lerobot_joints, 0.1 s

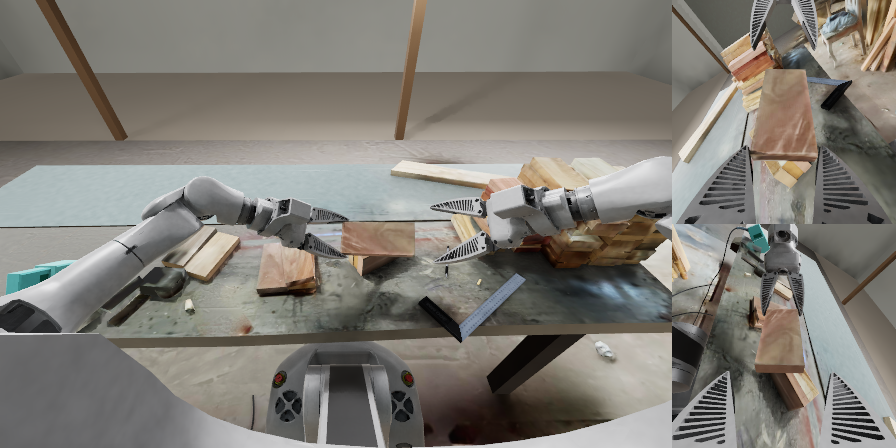R joints -103 -64 13 -112 13 3 59, 224 -204 238, 38 68 -63, 88 -6 47, 119. L joints 66 44 29 -95 -2 -8 -57, 272 11 177, 23 -81 -54, -88 7 -47, 88. Base. Camera -223 25 668, 75 0 -67, 0 -100 0
{"right_j1.pos": -102.6, "right_j2.pos": -64.2, "right_j3.pos": 12.6, "right_j4.pos": -112.3, "right_j5.pos": 13.5, "right_j6.pos": 2.9, "right_j7.pos": 59.1, "right_grip.pos": 99, "left_j1.pos": 66.4, "left_j2.pos": 44.1, "left_j3.pos": 29.5, "left_j4.pos": -95.3, "left_j5.pos": -1.6, "left_j6.pos": -7.7, "left_j7.pos": -56.9, "left_grip.pos": 74, "forward.pos": 0.0, "left.pos": 0.0, "turn_left.pos": 0.0}

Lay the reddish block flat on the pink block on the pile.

{"right_j1.pos": -101.9, "right_j2.pos": -64.1, "right_j3.pos": 9.9, "right_j4.pos": -113.5, "right_j5.pos": 12.2, "right_j6.pos": 1.7, "right_j7.pos": 56.8, "right_grip.pos": 100, "left_j1.pos": 66.4, "left_j2.pos": 44.1, "left_j3.pos": 29.5, "left_j4.pos": -95.3, "left_j5.pos": -1.6, "left_j6.pos": -7.7, "left_j7.pos": -56.9, "left_grip.pos": 39, "forward.pos": 0.0, "left.pos": 0.0, "turn_left.pos": 0.0}
